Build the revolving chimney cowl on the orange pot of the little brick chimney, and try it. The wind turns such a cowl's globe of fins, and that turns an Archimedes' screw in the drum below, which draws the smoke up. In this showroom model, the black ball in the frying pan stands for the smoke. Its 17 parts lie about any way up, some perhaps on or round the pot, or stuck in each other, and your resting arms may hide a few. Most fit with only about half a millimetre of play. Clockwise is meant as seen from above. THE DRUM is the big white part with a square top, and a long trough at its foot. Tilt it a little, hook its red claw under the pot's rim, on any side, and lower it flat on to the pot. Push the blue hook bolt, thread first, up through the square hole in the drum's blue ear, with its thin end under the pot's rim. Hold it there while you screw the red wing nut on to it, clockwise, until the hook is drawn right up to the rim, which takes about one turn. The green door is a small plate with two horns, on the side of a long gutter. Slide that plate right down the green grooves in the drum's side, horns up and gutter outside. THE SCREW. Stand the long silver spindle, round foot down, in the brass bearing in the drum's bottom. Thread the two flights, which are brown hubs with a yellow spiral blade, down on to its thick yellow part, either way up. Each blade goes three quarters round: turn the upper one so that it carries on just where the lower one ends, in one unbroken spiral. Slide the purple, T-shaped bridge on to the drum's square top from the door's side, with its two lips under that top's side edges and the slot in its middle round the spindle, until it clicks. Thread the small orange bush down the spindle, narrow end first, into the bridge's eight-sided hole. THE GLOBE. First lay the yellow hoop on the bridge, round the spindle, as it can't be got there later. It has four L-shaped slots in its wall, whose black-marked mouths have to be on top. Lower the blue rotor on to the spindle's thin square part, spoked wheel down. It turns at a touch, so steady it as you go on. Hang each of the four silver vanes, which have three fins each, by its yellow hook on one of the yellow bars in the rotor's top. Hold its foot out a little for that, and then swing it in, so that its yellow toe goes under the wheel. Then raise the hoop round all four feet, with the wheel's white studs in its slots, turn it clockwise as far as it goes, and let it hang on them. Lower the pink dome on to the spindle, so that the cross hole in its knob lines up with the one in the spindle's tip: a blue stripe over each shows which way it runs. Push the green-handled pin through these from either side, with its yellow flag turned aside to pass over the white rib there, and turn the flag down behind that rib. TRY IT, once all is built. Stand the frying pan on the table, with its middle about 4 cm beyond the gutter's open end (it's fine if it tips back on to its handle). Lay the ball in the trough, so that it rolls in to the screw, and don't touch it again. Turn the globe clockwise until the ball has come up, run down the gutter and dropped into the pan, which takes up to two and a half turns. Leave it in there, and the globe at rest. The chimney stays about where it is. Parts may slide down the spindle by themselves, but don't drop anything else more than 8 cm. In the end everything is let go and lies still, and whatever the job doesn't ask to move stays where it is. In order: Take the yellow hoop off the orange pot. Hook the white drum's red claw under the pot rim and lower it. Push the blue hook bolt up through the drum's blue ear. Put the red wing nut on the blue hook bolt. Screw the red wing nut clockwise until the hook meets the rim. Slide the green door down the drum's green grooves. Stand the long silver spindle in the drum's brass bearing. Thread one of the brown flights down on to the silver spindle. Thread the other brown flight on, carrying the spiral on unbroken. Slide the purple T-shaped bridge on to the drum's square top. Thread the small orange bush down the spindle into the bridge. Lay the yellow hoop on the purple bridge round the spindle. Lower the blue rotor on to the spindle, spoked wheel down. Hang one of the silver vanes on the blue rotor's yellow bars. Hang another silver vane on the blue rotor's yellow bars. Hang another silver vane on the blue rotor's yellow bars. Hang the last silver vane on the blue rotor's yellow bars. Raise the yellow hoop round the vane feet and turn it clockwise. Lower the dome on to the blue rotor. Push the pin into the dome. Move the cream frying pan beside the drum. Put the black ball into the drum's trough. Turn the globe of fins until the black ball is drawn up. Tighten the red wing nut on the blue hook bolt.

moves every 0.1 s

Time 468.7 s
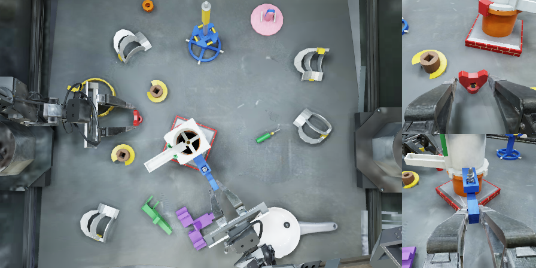C586 R508666235451525583586501551013 L462676274592538500501499400045

R499488495499498503490 L500500499500500500517
R499487495499498503490 L500499498
R499487495499498503490 L501498498
R499487495499499503490 L501498498
R499488495499498503490 L501498498
R499487495499498503490 L494493498
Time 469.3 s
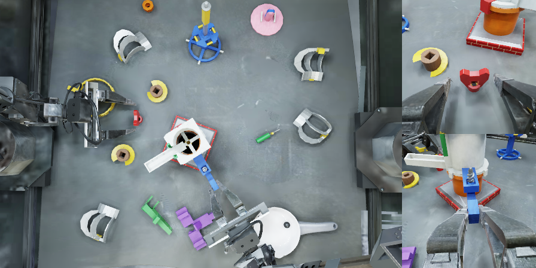C586 R508666235451525583586501551013 L462676274592539501501499400055

R499487494499498503490 L488486499499501499500
R499488496499499503490 L487480500498501498500
R499488495499498503490 L489477499497500498500
R499488495499498503490 L500473498497501497471
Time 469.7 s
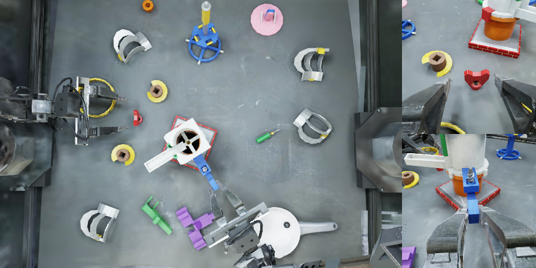C586 R508666235451525583586501551013 L458670275593537500502496400049

R499488495499498503490 L510470499497501496471
R499487495499498503490 L520468504495498497482
R499488495499498503490 L529465508494496496500
R499487496499499503490 L532471513492493500500
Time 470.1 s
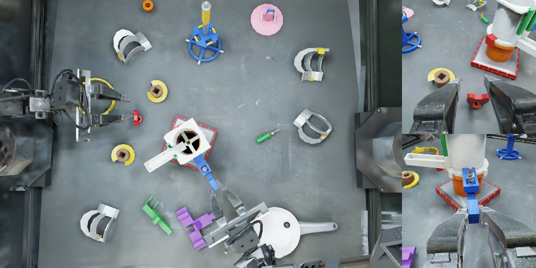C586 R508666235451525583586501551013 L464660278593536502507488401027

R499487495499499503490 L532477519491489503500
R499488495499498503490 L527489528491484508500
R499487495499498503490 L522497531490481511500
R499488495499499503490 L516504531488478514500
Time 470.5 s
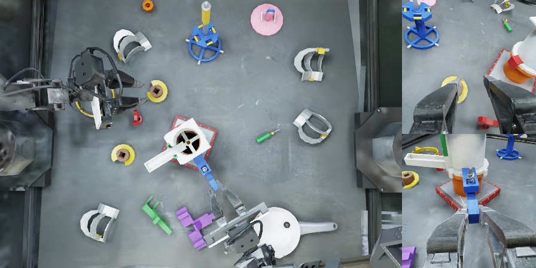C586 R508666235451525583586501551013 L472660288586548515530477407027

R499488495499498503490 L512507530487476515500
R499488495499498503490 L508506524486476515500
R499488495499499503490 L505505519485476515500
R499487495499499503490 L502504511484476514500
